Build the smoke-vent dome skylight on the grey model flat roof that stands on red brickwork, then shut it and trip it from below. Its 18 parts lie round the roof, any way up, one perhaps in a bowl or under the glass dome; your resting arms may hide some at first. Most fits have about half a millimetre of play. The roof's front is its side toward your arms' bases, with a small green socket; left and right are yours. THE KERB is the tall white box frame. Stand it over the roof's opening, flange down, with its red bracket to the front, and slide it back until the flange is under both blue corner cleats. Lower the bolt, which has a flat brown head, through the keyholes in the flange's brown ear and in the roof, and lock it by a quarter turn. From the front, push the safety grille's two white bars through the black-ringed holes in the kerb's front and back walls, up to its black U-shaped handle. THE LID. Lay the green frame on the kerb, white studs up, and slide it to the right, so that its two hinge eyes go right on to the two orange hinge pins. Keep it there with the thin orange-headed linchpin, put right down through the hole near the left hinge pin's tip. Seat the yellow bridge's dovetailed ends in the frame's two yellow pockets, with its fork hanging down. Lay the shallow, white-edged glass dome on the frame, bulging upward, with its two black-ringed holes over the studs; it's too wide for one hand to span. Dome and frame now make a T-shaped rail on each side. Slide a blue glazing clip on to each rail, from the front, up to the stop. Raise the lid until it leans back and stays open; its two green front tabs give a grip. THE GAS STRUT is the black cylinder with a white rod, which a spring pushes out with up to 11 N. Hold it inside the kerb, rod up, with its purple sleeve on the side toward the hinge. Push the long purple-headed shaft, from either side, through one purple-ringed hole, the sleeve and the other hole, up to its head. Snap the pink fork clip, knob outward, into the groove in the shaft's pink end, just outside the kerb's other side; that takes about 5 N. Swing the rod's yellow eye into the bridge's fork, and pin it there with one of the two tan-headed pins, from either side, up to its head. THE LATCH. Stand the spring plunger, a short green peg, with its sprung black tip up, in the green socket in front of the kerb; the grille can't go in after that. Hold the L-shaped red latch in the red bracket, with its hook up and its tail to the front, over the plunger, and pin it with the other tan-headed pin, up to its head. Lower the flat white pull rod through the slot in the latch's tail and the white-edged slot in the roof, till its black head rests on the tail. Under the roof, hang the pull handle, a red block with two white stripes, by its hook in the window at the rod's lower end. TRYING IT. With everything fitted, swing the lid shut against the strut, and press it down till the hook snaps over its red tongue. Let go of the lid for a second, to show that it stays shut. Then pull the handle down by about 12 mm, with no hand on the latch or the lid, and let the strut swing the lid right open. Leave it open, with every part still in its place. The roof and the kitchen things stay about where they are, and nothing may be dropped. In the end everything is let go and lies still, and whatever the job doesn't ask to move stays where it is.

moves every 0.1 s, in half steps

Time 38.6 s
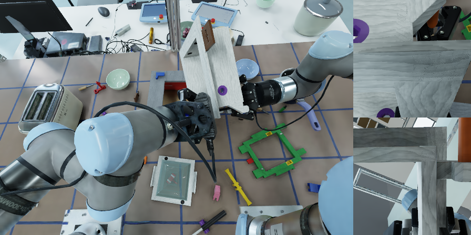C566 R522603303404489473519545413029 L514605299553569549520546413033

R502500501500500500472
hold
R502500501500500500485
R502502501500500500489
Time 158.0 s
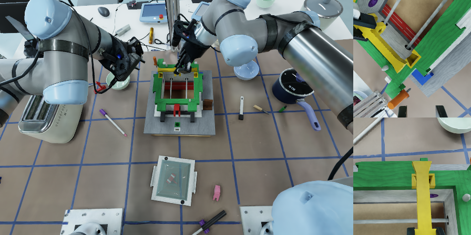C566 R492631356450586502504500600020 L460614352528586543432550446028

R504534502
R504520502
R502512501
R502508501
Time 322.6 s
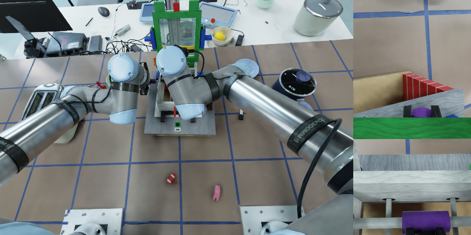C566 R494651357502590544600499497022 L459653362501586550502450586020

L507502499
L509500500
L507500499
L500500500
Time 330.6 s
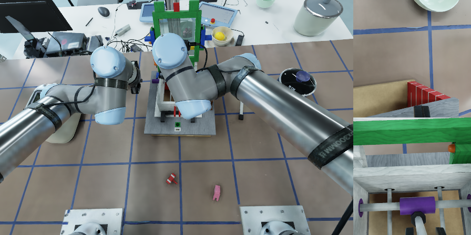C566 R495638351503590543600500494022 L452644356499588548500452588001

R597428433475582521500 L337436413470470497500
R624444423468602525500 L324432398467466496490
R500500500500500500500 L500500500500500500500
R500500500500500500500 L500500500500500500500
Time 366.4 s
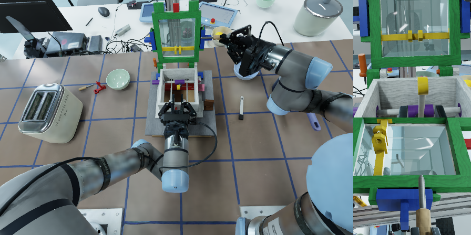C566 R534610374431518570501403525013 L493633330502514599600500498026

R470582497
R467564500
R473542501
R482528501
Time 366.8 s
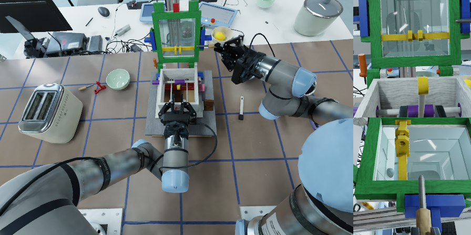C566 R531618373431517570501403525013 L493633330502514599600500498026

R488516501
R495510502
R497506501
R499504502
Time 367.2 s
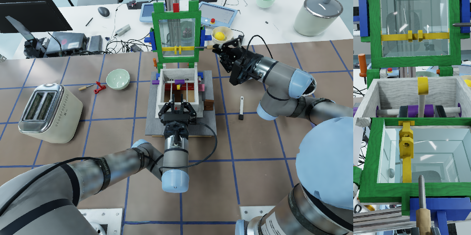C566 R530619373431518570501403525013 L493633330502514599600500498026

hold
hold
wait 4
L501502518
L502506534
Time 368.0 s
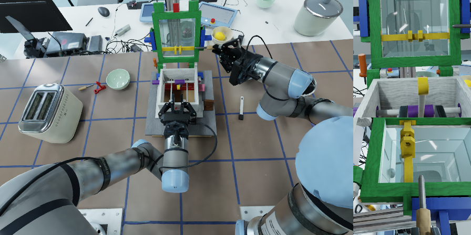C566 R530619373431518570501403525013 L493633330502514599600500498026

L503510554
L505514571
L506514569
L504514562
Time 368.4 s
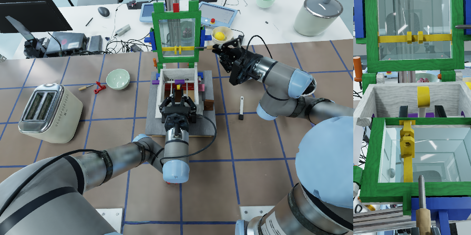C566 R530619374431518570501403525013 L494634337502514599600499498026

L503512546
L502508529
L501506516
L500506509
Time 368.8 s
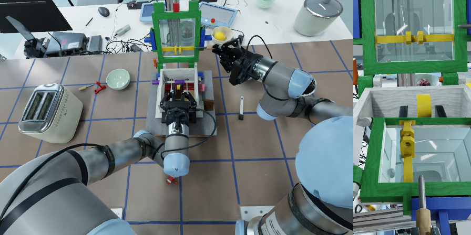C566 R530619374431518570501403526013 L494634342502514599600499498026

L500504504
L501504503
L499504502
hold
hold
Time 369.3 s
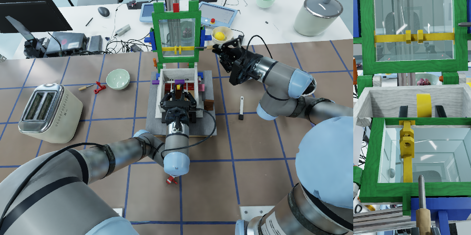C566 R530619373431518570501403525013 L494635342502514599600500498026

hold
L501500498500500500474
L501500498500500500474
L501500498500500500474
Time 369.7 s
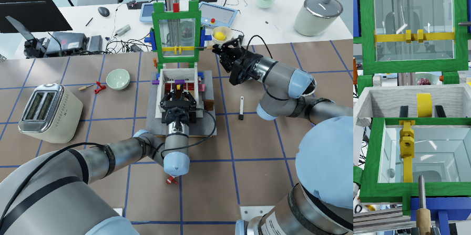C566 R530619374431518570501403525013 L494635342502514599600500498019

L501500498500500500475
L501500498500500500489
L501500498500500500493
L501500498500500500493
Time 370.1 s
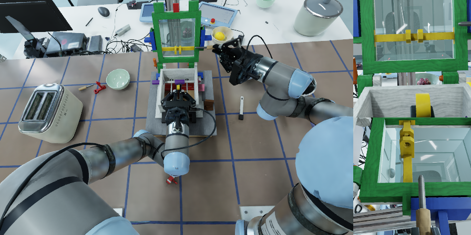C566 R530619374431518570501403525013 L494635342502514599600500498008

L501500498500500500493
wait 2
L500496504498500499493
L500494509
L500488513494500499493
L500482520494500499493
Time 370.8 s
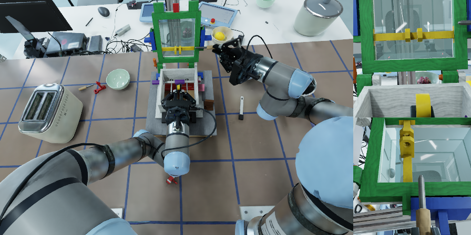C566 R530619374431518570501403525013 L494635342502515599600500498008

L498474528489500499493
L497468536487500499493
L498464547485500500493
L496462556480500500493
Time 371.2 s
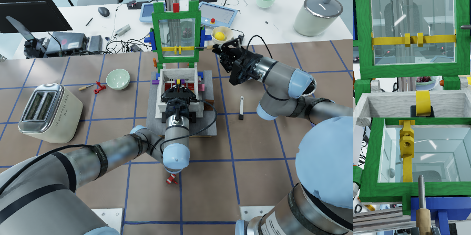C566 R530619374431518570501403525013 L494633345502520598600500498008

L498464565478500499493
L497466573476500500493
L498472576476500500493
L497478578476500500493
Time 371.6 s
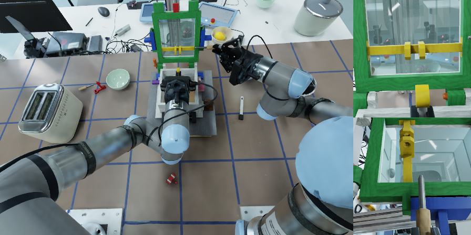C566 R530619374431518570501403525013 L494629354502530595600500498008

L497484573478500499493
L497490569478500499493
L496494560483500499493
L496498551485500500493
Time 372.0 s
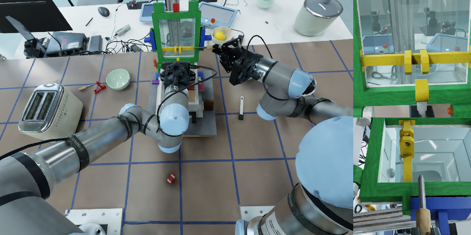C566 R530619374431518570501403525013 L494628362502538592600500498008

L497500540489500499493
L496500531491500500493
L496500522494500499493
L498500514
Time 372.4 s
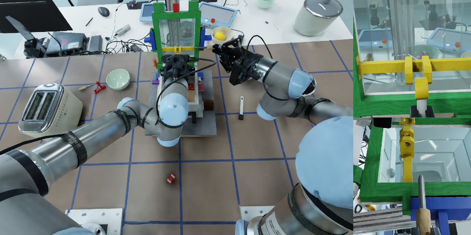C566 R530619373431518570501403525013 L494628366502542591600500498008

L498502510
L497502505
L498500504
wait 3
L499502506496500500493
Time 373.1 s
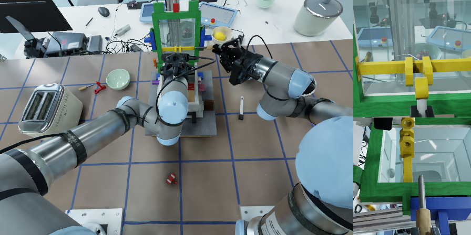C566 R530619373431518570501403525013 L494628367502543590600499498008

L498504508491500500493
L500504509488500501493
L499504511487500500493
L498500508489500499493
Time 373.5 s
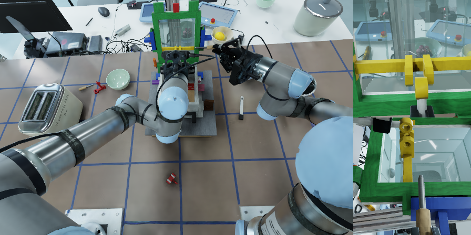C566 R530619373431518570501403525013 L494629368502546589600500498008

L499498506494500499493
hold
hold
hold
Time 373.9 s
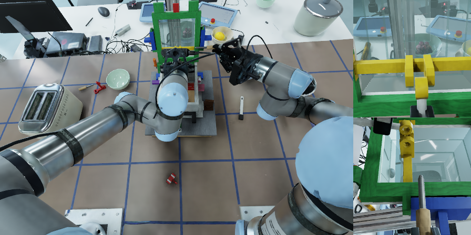C566 R530619373431518570501403525013 L494629368502549587600500498008

hold
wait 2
L499498497
hold
hold
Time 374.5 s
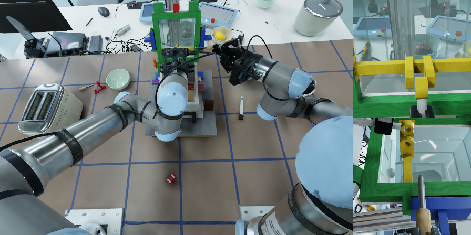C566 R530619373431518570501403525013 L494629368502549587600499498008

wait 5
L501500503
L500500504496500500493
L501500507
L501502507491500500493
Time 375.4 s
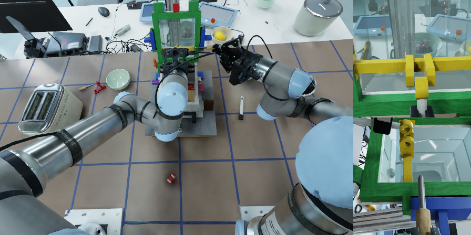C566 R530619373431518570501403525013 L494629368502550587600500498008

L500500509491500500493
L500500509491500500493
L501500507491500500493
L501500507492500498493
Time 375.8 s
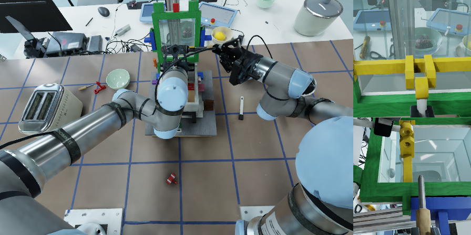C566 R530619373431518570501403525013 L494629369502552585600500498008

L501500507492500498493
L500500509491500500493
L500500509491500500493
L500500509493500501493
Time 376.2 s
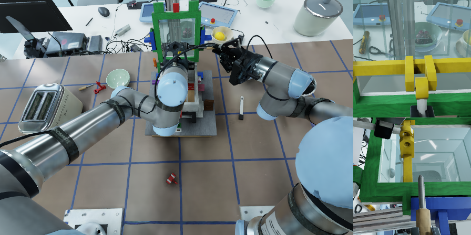C566 R530619373431518570501403525013 L494630370502556583600499498008

L500500509493500501493
L501502507491500500493
L500502509491500500493
L500502509491500500493
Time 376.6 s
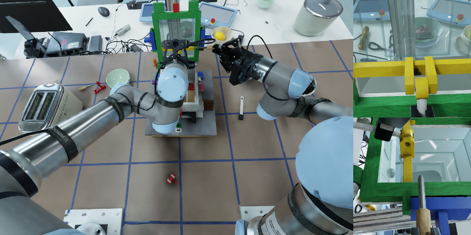C566 R530619373431518570501403525013 L494630371502559581600500498008

L499502506492500498493
L500500504
hold
hold
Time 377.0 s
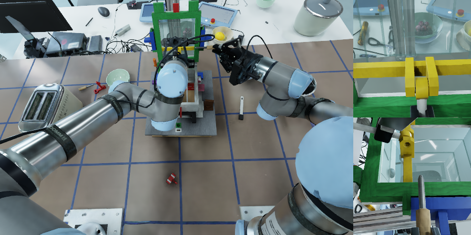C566 R530619373431518570501403525013 L494630371502561579600499498008

hold
hold
hold
hold
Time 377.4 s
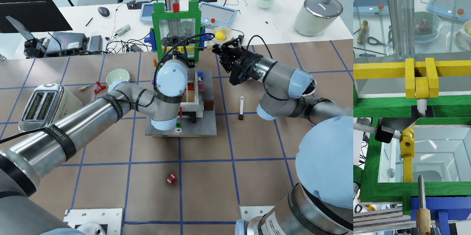C566 R530619373431518570501403525013 L494630372502561579600499498008

hold
hold
hold
L499500502
L499502502497500501493
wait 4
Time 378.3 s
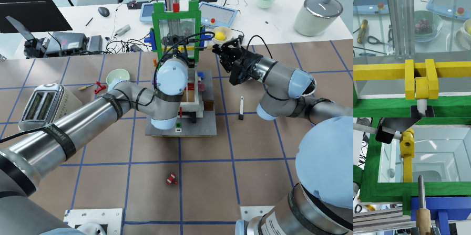C566 R530619373431518570501403525013 L494630372502562579600499498008

hold
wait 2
R494484499
R489466499
R462468500499498497490
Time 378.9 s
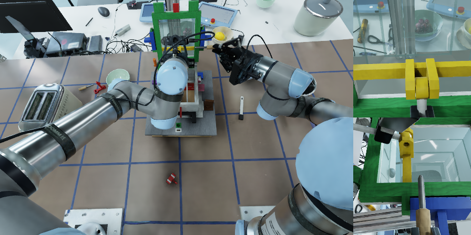C566 R529618374431518570501403526013 L494630372502562578600499498008

R437472502
R431502501
R432528499
R447542500
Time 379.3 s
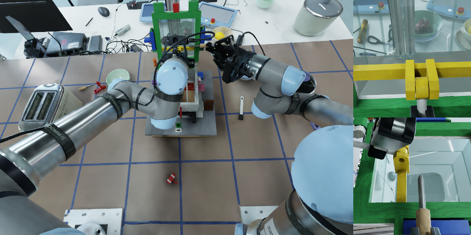C566 R522617374431519570500403526013 L494630372502562578600499498008

R463550498
R478538499
R487526499
R494516499
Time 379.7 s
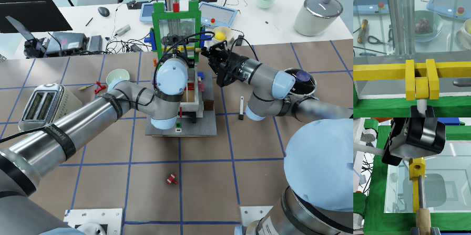C566 R519622374431519570500403526013 L494630372502562578600499498008

R496508498
R498504499
hold
hold
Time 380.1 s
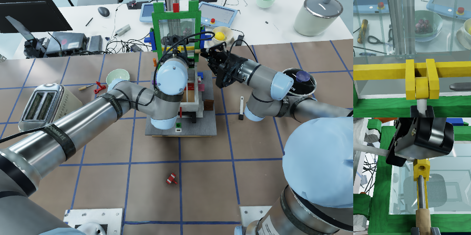C566 R519623374431519570500403526013 L494630372502562578600499498008

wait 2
R493496501
R484496501
R485494500
R487494500
R493496501
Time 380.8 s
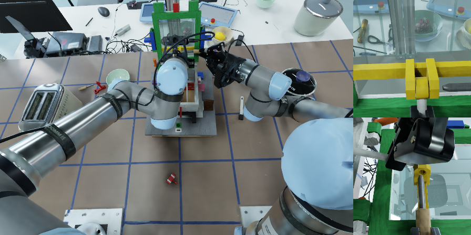C566 R517623373431519570500404526013 L494630372502562578600499498008

R497496501
R499496502
R499496502
hold
hold
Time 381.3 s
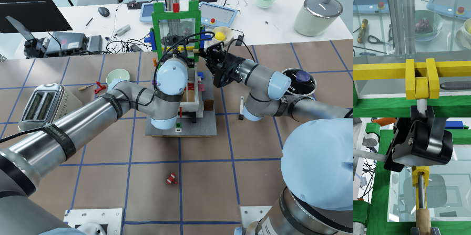C566 R516623374431519570500403526013 L494630372502562578600499498008

hold
R498500499
R496500498
R494500499
R494500499
R493500501
R493500501
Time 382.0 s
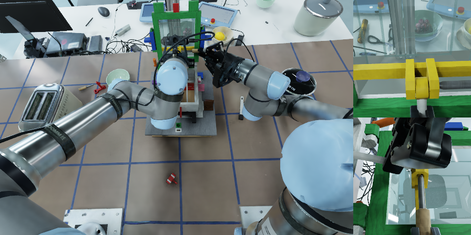C566 R516622374431519570500403526013 L494630372502562578600499498008

R493500501
R493502501
R491502500
R491504500
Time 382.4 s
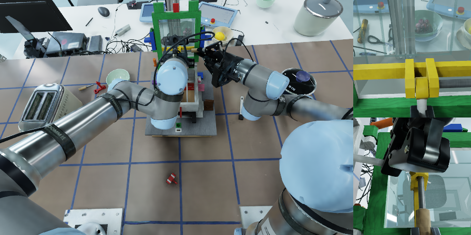C566 R515622374431519570500403526013 L494630372502562578600499498008

R491504500
R491504500
R491504500
R493504501
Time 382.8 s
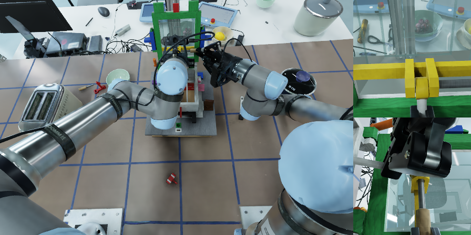C566 R514622374431519570500403526013 L494630372502562578600499498008

R493504501
R491502500
R491502500
R489502499
